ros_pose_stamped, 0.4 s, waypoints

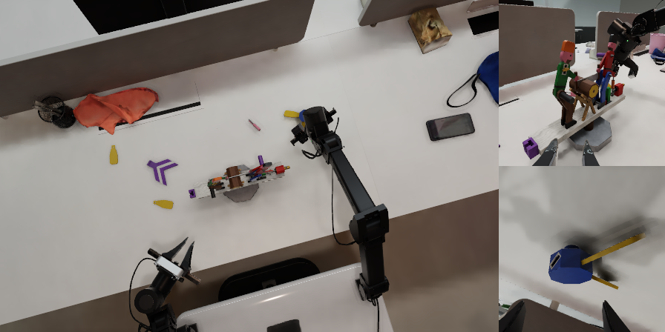R 582 -259 77, 54 -9 -84, -32 90 -30, 58. L 285 204 210, 69 -72 -3, -72 -69 1, 19. Camera 277 27 1353, 16 -4 -99, -26 -97 0
right_pose: {position: {x: 0.5819, y: -0.2592, z: 0.0769}, orientation: {x: -0.202, y: 0.937, z: -0.103, w: 0.266}}
right_gripper: {position: 0.0577}
left_pose: {position: {x: 0.2855, y: 0.2039, z: 0.2095}, orientation: {x: 0.661, y: -0.279, z: 0.640, w: 0.275}}
left_gripper: {position: 0.0189}

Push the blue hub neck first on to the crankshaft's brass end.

right_pose: {position: {x: 0.5832, y: -0.2587, z: 0.0713}, orientation: {x: -0.197, y: 0.941, z: -0.107, w: 0.254}}
right_gripper: {position: 0.0585}
left_pose: {position: {x: 0.2855, y: 0.2038, z: 0.2095}, orientation: {x: 0.661, y: -0.279, z: 0.640, w: 0.275}}
left_gripper: {position: 0.0196}
